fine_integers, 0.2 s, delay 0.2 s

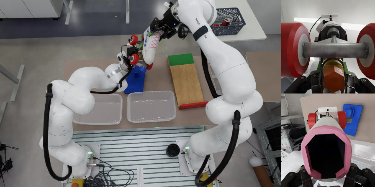R 518 -106 482, 0 56 -83, -2 -83 -56, 64. L 514 -56 408, -1 -56 83, 0 83 56, 45. Camera -146 5 1179, 43 -3 -90, -5 -100 1
51836,-10604,48200,-25441,237,63,6357,51385,-5566,40792,5927,-62,26,4528

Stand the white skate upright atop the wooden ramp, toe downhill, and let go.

51828,-10577,48129,-25434,243,78,2290,51370,-5565,40868,5921,-67,31,6354
